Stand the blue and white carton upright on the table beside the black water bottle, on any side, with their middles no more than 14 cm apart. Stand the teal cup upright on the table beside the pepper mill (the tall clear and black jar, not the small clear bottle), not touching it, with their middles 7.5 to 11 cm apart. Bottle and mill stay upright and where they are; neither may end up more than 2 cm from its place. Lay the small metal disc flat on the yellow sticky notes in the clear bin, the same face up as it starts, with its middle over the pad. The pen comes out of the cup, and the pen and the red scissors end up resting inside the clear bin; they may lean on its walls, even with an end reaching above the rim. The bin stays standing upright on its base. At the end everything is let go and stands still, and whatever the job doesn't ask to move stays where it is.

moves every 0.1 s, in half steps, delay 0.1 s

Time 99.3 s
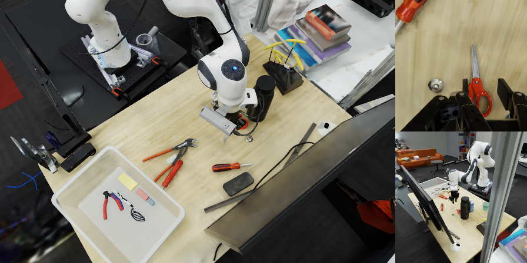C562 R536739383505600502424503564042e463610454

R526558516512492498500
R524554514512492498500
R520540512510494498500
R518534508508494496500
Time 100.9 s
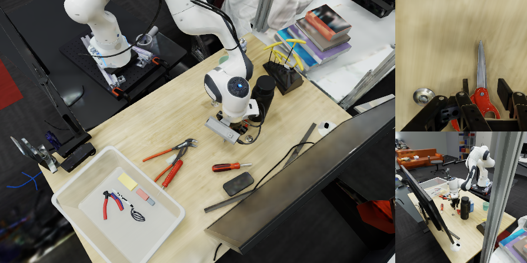C562 R539754385503600507421498562042e469620450

R510504502504498494500
R508504502502498494500
R506504502
R504502500
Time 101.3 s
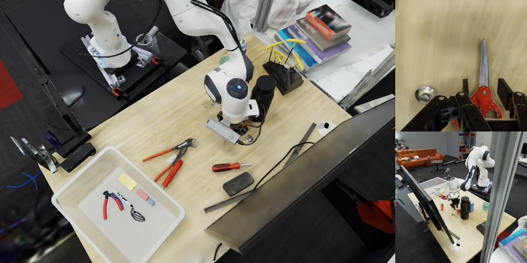C562 R540755386506599508421499561042e469620449

hold
hold
hold
hold
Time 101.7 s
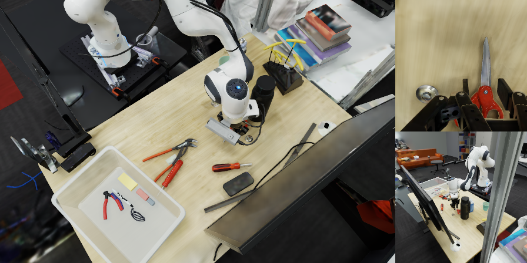C562 R540755386506599508421500561042e469621449

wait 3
R492506506
R488512510500502500500
R488514510
R488514508
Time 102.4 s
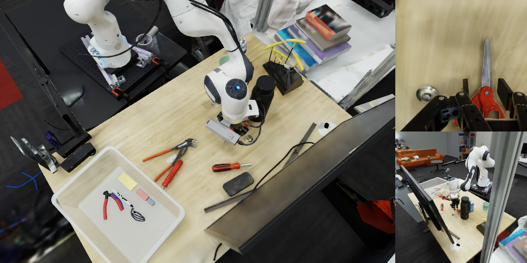C562 R540756386507599508421500562042e469621449

R490510506
R492504506
R494502506500500500460
R494500506500500500460
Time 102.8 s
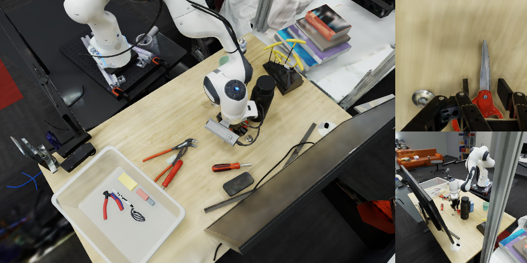C562 R540757386507599508421500562039e469622449

R494500504500500502461
R492500504502500502472
R492500504502500502482
R492500504502500502485
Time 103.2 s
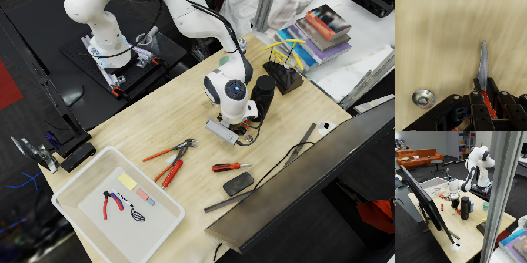C562 R540757386507599508421500562015e469622449

R492500504502500502485
R492500504502500502485
R492500504
R492500504
R492500504
R492500504
R482500496
R474500488
R460496478
R452496470
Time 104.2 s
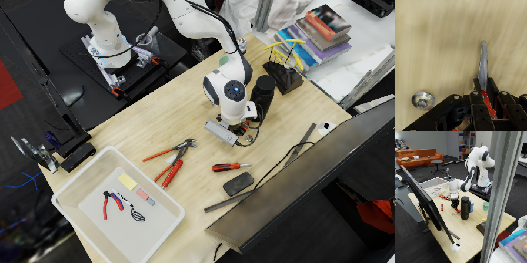C562 R538757385506599508422500562015e469621448

R446498466
R448502468
R460504478
R468508484
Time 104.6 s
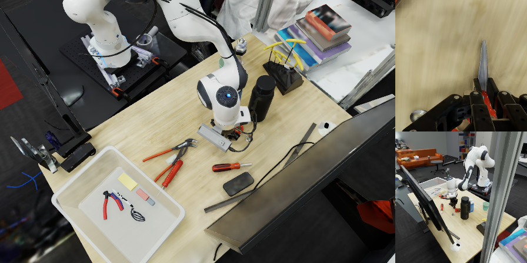C562 R531757379506599509422500562015e467620446

R472510488
R474508488
R474510488
R474506488
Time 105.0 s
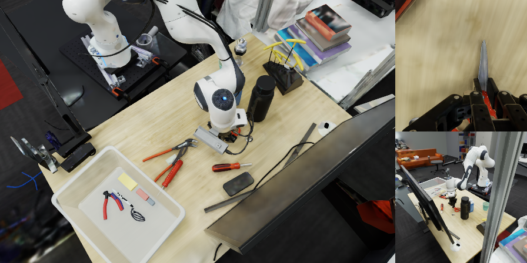C562 R529757378506599509421500562015e466620444

R474500488
R474504488
R474502486
R478502490
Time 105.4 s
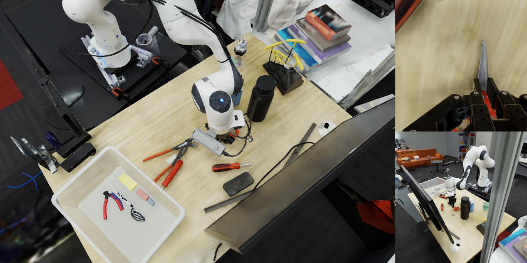C562 R527757376506599509422499562015e465620444

R484504494
R488502498
R490498498
R500500500
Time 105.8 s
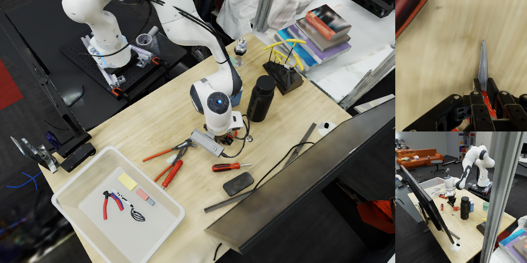C562 R526757375506599509422499562015e465619443

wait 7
R500498500500500500540
R500498500500500500540
R508492506498500500540
R516484512498502502540
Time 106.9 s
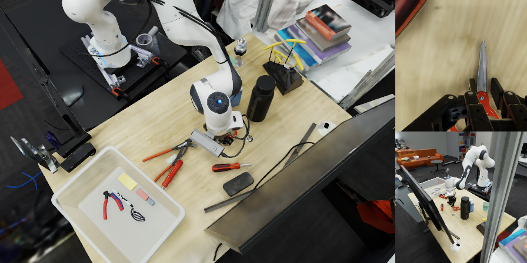C562 R525757376506599509421499562035e465619444

R530482524496502502540
R540478534494506504540
R546482538492508506534
R544484536492508506524
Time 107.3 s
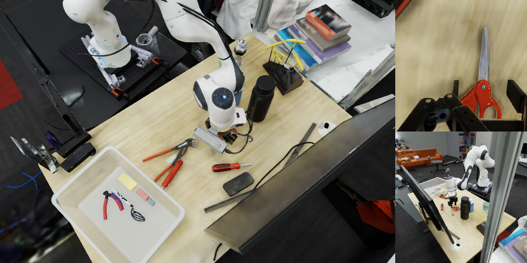C562 R530757380504600507421499562073e467619447

R534486524492508504515
R528490514492508504505
R522494506494508502500
R520496502494506502500
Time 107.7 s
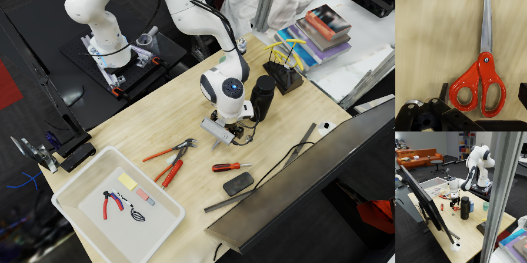C562 R534756386502600505422498563087e469619451

R520498500494506502500
R518500498494506502500
R520504498494506502500
R520508498492506502500
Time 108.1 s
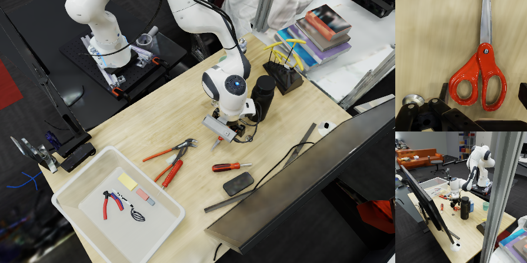C562 R536756388501600505423498563087e470619453

R520510496492506502500
R520506490494504500500
R520504486494504498500
R518500482494504498500
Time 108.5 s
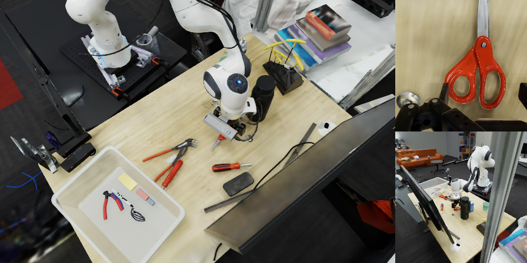C562 R536757389500600505423497564087e471620454

R518498480494504498500
R518498480494504498500
R518498482494504498500
R516500484494504498500
R512502488
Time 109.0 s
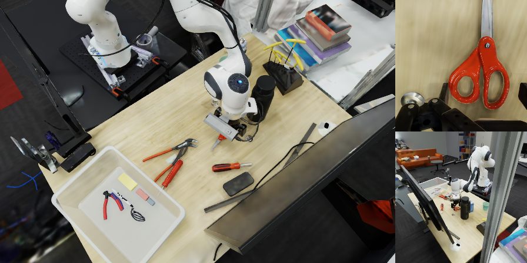C562 R537757388500600503424499565087e471621454

R506504494
R504502498
hold
hold
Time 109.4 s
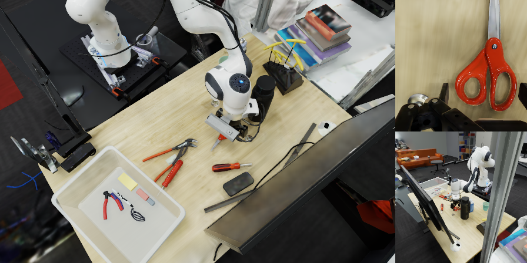C562 R538757387501600501424500565087e471621453

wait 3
R496500504
R494502508502496500500
R494506508
R492510506
R492518504
R492520502
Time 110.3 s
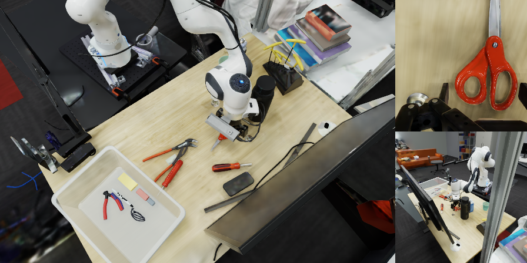C562 R538758387500600502424499565087e472622453

R494516502
R496512502
R498506502500496498460
R498504502500496498460
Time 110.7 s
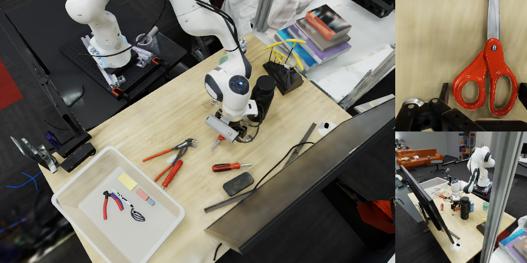C562 R538760387500600501424499565085e472623453

R498502502500498498460
R494506504502498500460
R494504504502498500460
R494504504502498500460
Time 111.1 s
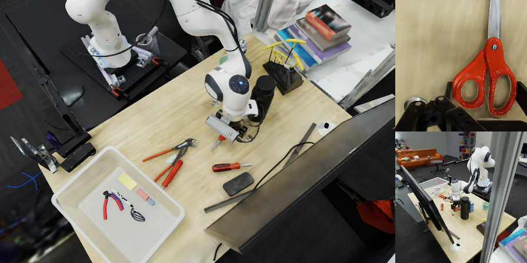C562 R538760387501600501424500565078e472623453

R494504504
R494504504
R494504504
R494504504
R494504504
R494502504
R494502504
R494500504
R500500500500500500490
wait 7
R500490500
R500478498
R498466496
R496452494
R492442492
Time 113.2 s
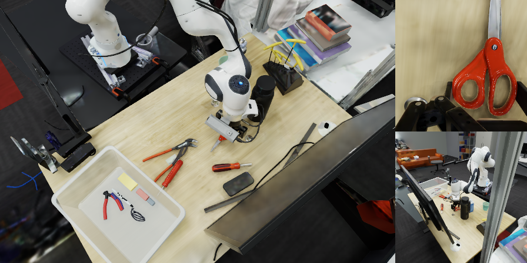C562 R538759387501600501424500565078e472622453

R488436494
R486448502
R484460508
R484470514
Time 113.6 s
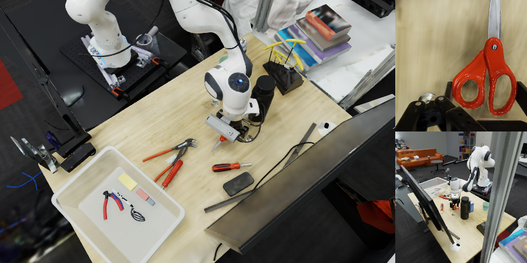C562 R539754384503600500424502565078e471620453

R484476514504498504490
R484478514504498504490
R486478512
R488478510
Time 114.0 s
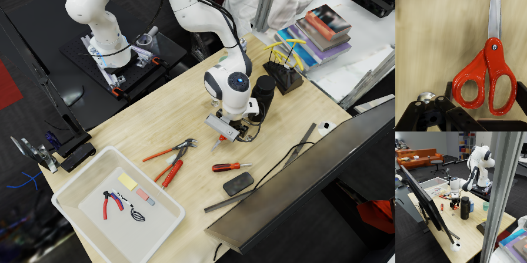C562 R538753385502600501424501565078e470619453

R492482508
R494490506
R498498504
hold
